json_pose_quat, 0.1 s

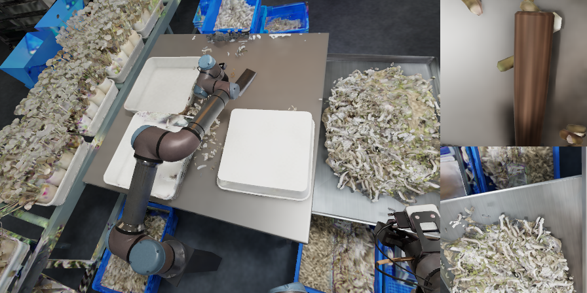R 378 -357 441, 51 -1 -86, -2 100 -2, 88. L 935 456 19, 30 -7 -95, 22 97 0, 17. Camera 196 -136 1058, 31 40 -86, 44 -86 -24
{"right": {"position": [0.378, -0.357, 0.441], "rotation": [0.267, -0.011, 0.964, -0.008], "gripper": 0.088}, "left": {"position": [0.935, 0.456, 0.019], "rotation": [0.156, 0.111, 0.981, -0.019], "gripper": 0.017}}

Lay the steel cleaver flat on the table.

{"left": {"rotation": [0.157, 0.112, 0.981, -0.018], "gripper": 0.006}}
